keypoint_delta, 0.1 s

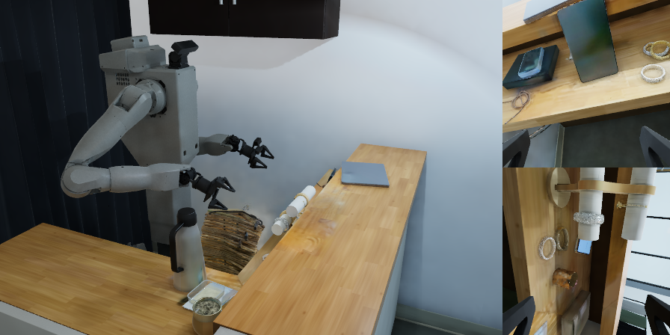R -94 755 1682, 86 38 -33, 36 -92 -12, 89. L 89 753 2150, 87 37 -32, -43 29 -86, 89. Base. Head 0 40. Camera 960, 0 34 94, 100 0 0

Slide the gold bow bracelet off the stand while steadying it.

B509504500
